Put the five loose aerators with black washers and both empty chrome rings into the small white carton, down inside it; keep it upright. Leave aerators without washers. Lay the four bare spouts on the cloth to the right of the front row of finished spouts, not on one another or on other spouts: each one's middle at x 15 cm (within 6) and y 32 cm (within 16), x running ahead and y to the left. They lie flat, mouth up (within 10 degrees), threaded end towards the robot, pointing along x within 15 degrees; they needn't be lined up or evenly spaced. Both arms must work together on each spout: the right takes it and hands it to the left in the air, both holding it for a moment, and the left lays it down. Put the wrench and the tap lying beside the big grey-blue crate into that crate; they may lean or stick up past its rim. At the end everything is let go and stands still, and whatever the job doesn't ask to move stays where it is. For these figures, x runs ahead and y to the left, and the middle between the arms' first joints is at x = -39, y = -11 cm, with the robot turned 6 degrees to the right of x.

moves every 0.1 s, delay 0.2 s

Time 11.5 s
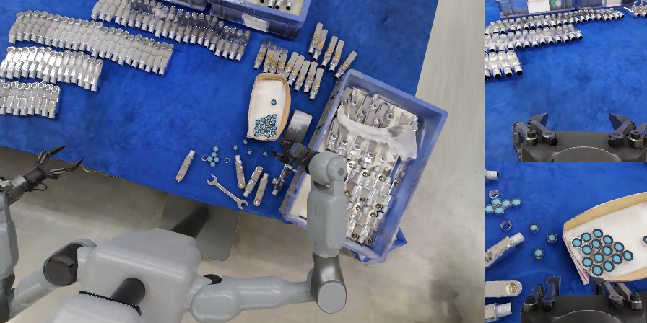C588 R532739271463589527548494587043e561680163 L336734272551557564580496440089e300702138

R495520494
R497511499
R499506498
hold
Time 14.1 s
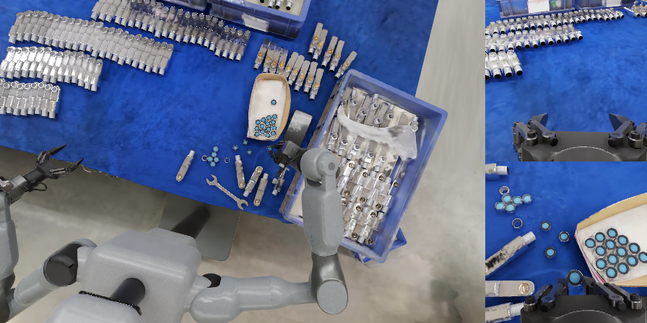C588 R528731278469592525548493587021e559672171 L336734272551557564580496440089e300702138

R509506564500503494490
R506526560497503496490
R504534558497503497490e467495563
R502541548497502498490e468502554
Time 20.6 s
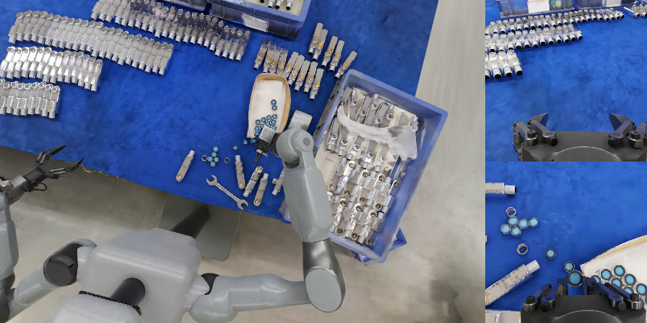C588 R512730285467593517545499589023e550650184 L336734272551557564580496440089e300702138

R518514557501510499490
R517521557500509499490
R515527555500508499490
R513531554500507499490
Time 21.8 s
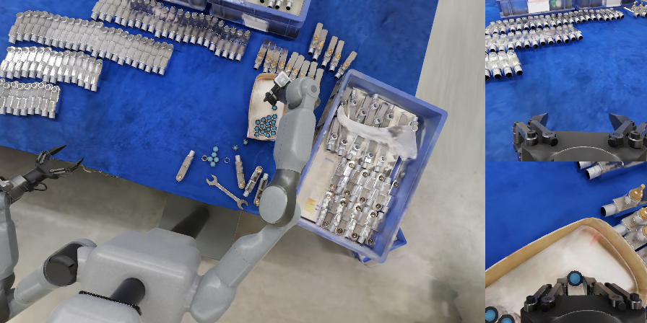C588 R527752332476593527566495575023e526666223 L336734272551557564580496440089e300702138

R500500501500500500510
hold
hold
hold
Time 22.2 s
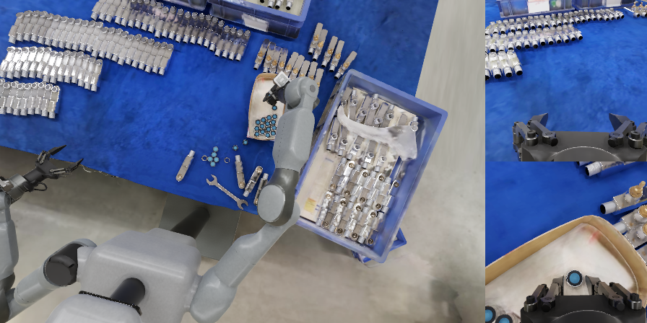C588 R528752332477593528567494574033e526665224 L336734272551557564580496440089e300702138

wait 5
R499491499501501501500
R499483498
R497468489506507507506
R493458480511512512506
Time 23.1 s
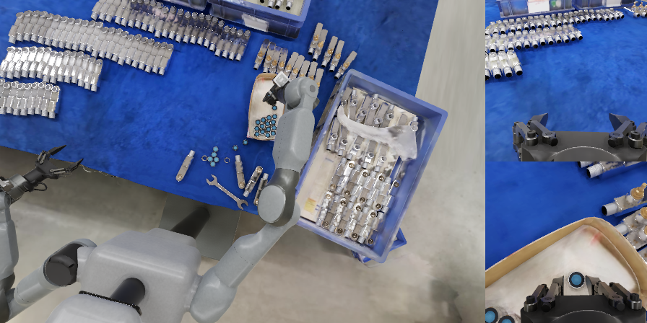C588 R526749332475592530568495573034e532662216 L336734272551557564580496440089e300702138

R494461468513515515510
R492468464515516515507
R488478456514518513505e547507412
R485482450513519512500e537514412
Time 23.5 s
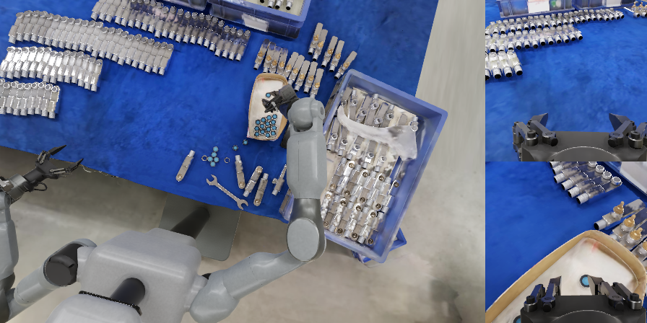C588 R523737324469581550582496557043e546659196 L336734272551557564580496440089e300702138

R480489443510520508500
R478494439507522505500
R471499438500519502500
R471503439494518500500
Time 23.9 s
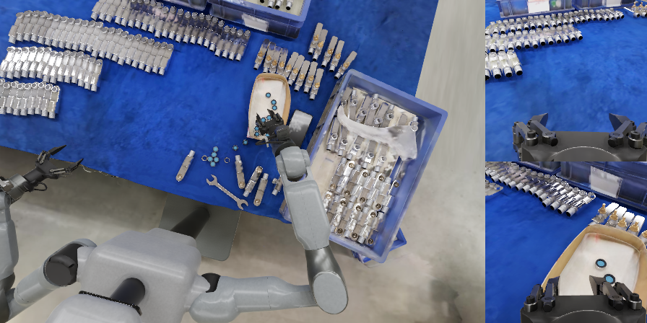C588 R516733301484569570597499523045e559665166 L336734272551557564580496440089e300702138

R471509444489516498500e497485498
R470516447485515498500e493471517
R477524463484512497500
R481530477485507497500
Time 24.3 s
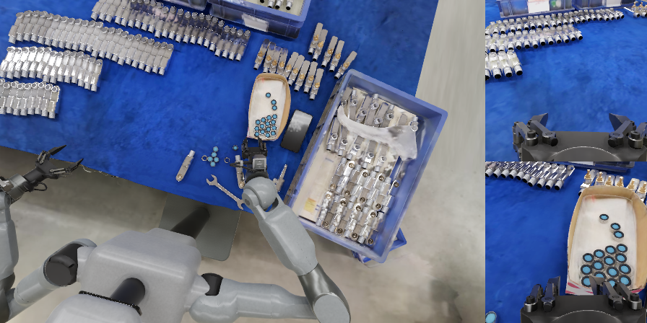C588 R507738280500580560600501498045e559664162 L336734272551557564580496440089e300702138

R491527491491504498500
R497520501497501499500
R500511502
R500504500
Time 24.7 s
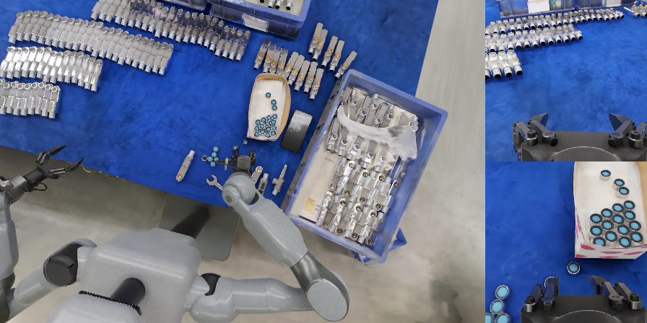C588 R502747275506587550600499491045e556657172 L336734272551557564580496440089e300702138

hold
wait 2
R502510506
R504520512
R504529513
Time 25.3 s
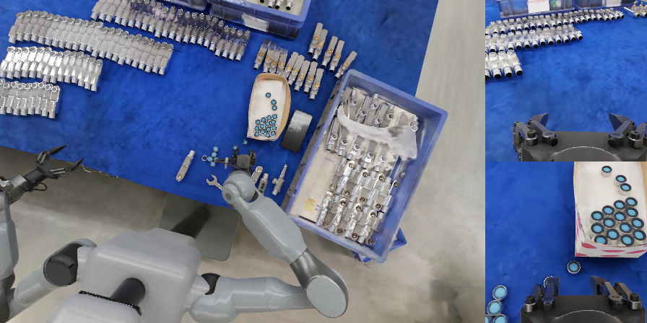C588 R502750278506586550600499491045e556658175 L336734272551557564580496440089e300702138

R503531514
R501524509
R501516505
R500508503499500499460
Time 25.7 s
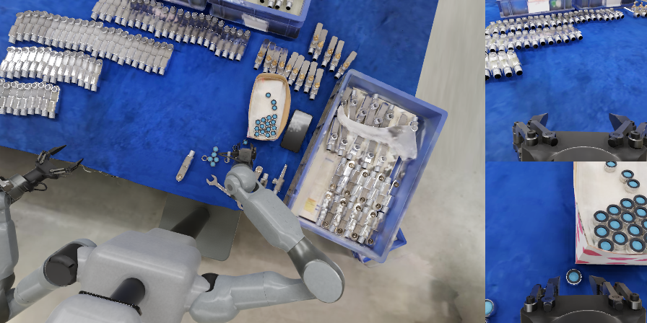C588 R503759282506587549600499491045e555659180 L336734272551557564580496440089e300702138

R501504501499500499460
R500502500500500500467
R501501499500500500480
R501501499500500500480e499496500
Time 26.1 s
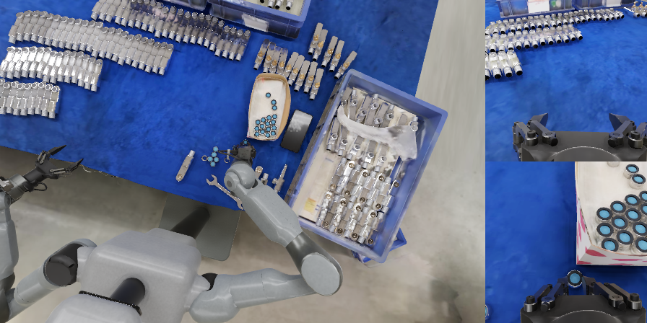C588 R503761283506587549600498491021e554659183 L336734272551557564580496440089e300702138

R501501499500500500480
R501501498
hold
hold
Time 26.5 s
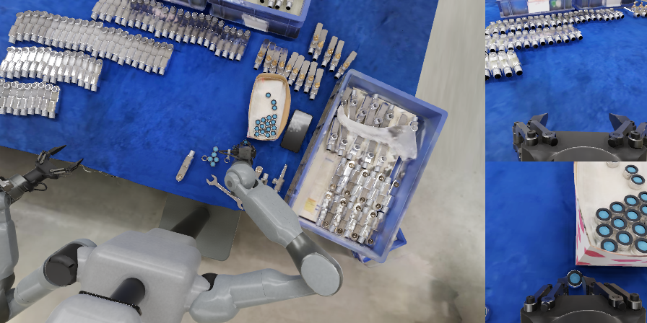C588 R503761283506587549600498491021e554658182 L336734272551557564580496440089e300702138

R500492498
R500483499
R502461498
R503444497504500500490
R511434498508502501490
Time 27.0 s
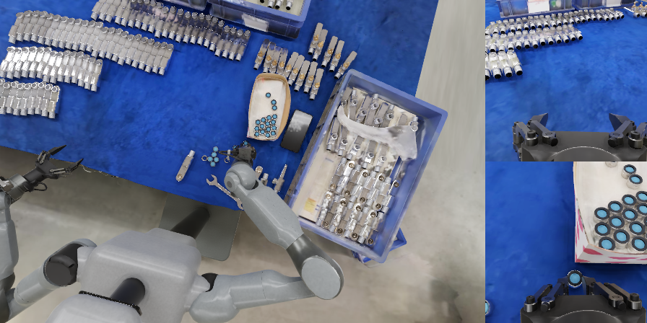C588 R504756281506588547600497491021e554657178 L336734272551557564580496440089e300702138

R518435495509504501490
R526457521507507501490
R529479546504509501490
R528500558501510500490e483480543
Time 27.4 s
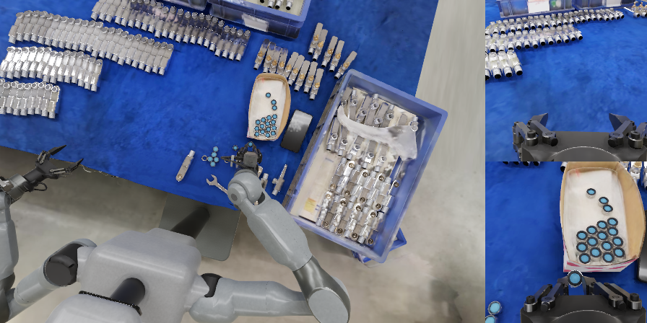C588 R510734282508584554599499486021e555654171 L336734272551557564580496440089e300702138

R522510560499509500490e478483553
R520519558497508499490
R518522559497508499490
R513527552498506500490
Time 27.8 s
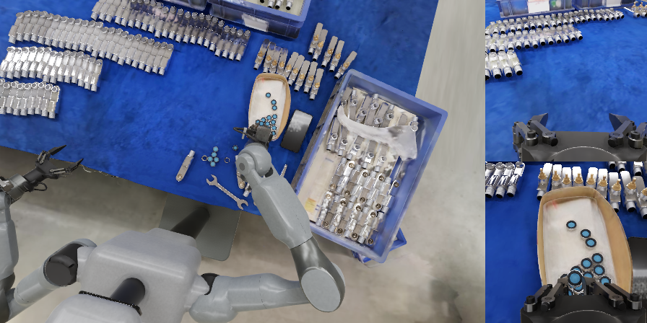C588 R522738307516585551596499471021e548650188 L336734272551557564580496440089e300702138

R510531545498505500490
R507528527499503500490
R501522515e495516516
R501513507e500513507
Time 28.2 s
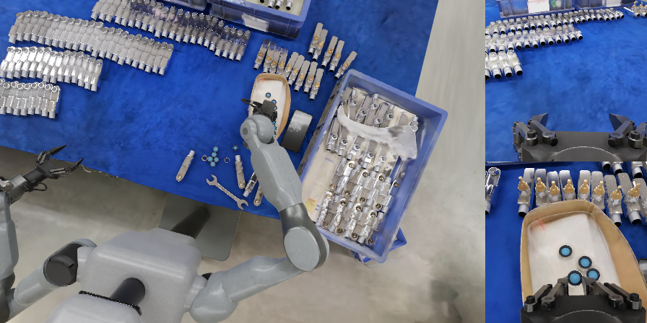C588 R526748321519586548594499466021e542653202 L336734272551557564580496440089e300702138

R500507504
R500501503500501501514
R500499503500501500514
R500499502501500500511
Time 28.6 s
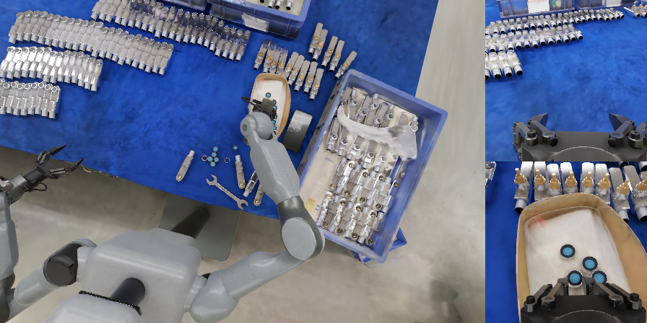C588 R526752323519586547594499465022e541656205 L336734272551557564580496440089e300702138

R498499502
R499499501
R499498502
R499499502
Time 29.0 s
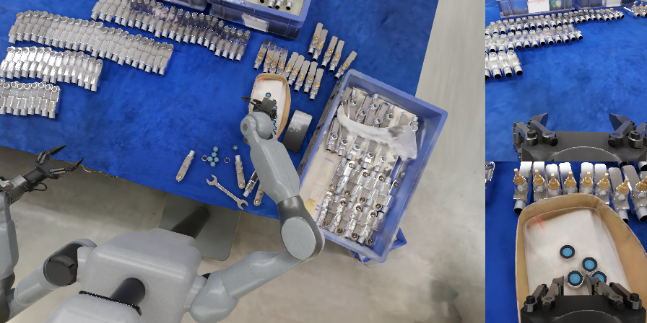C588 R526752323519586548594499465033e541656205 L336734272551557564580496440089e300702138

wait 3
R500491499
R499483498
R492468488501497499506
R485458477501494499506
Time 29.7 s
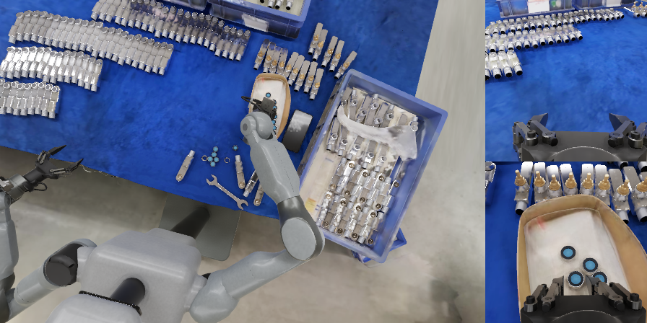C588 R526750323519586548594499465033e542655203 L336734272551557564580496440089e300702138

R477462465502491499509
R473469457502490499507
R470482450500490500500
R470488449499490500500
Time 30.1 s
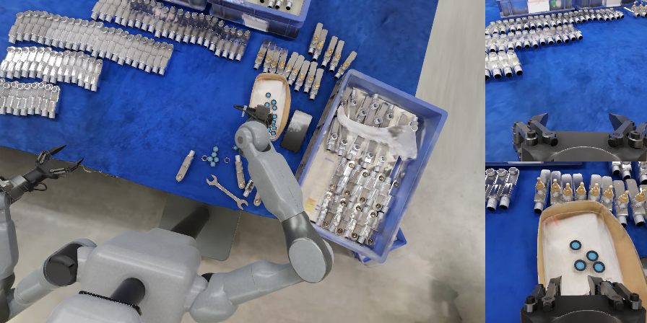C588 R515736307514585551598497478043e547650191 L336734272551557564580496440089e300702138

R469497448497490501500
R469502448496491501500
R470510449494492501500
R469515449492492501500
